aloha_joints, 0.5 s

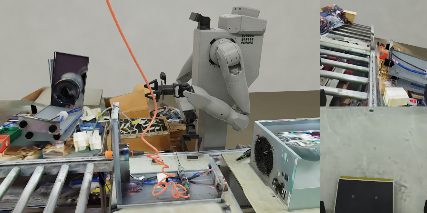R joints -27 -26 95 108 -32 -40 -10, 189 200 59, 9 65 -75, 99 -12 1, 89. L joints -21 -6 8 -144 14 34 2, 463 245 463, 100 -2 1, -2 -97 26, 89. Camera 557 1731 914, -11 -93 -34, -99 11 0
[-0.360, -0.100, 0.136, -2.507, 0.250, 0.590, 0.031, 0.99, -0.476, -0.452, 1.666, 1.890, -0.551, -0.693, -0.175, 0.99]

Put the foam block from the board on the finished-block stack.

[-0.360, -0.100, 0.136, -2.507, 0.250, 0.590, 0.031, 0.99, -0.456, -0.426, 1.665, 1.834, -0.525, -0.688, -0.144, 1.00]
